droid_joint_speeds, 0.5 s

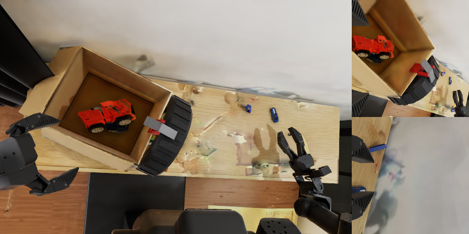R joints -28 -97 106 -89 -100 -70 37, 355 -538 98, 89 39 -25, 40 -92 0, 53. L joints -74 123 -31 -133 77 51 -73, 249 302 394, 28 -57 -77, -90 -44 0, 108. Camera 277 230 1019, 9 -27 -96, 8 -96 28

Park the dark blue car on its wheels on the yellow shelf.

[-0.03, 0.08, 0.01, 0.19, -0.23, 0.06, 0.18, 0.50, 0.00, 0.00, 0.00, 0.00, 0.00, 0.00, 0.00, 0.00]
